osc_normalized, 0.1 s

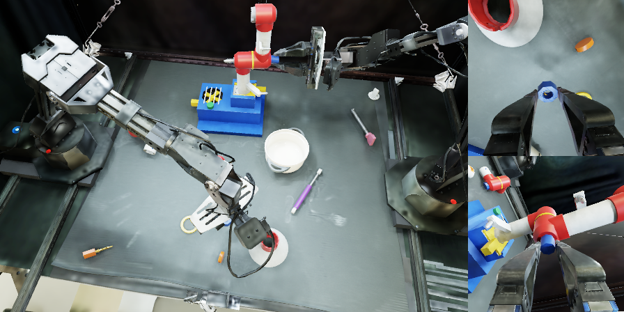R 239 -62 206, -16 99 0, 32 5 95, 19. L -147 14 59, 1 -2 -100, -73 68 -2, 25. Camera -426 -59 777, 53 9 -84, 15 -99 -2

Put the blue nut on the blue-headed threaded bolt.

[0.000, 0.000, 0.000, 0.000, 0.000, 0.000, 1.00, 0.114, 0.043, 0.036, -0.058, -0.015, 0.065, 1.00]
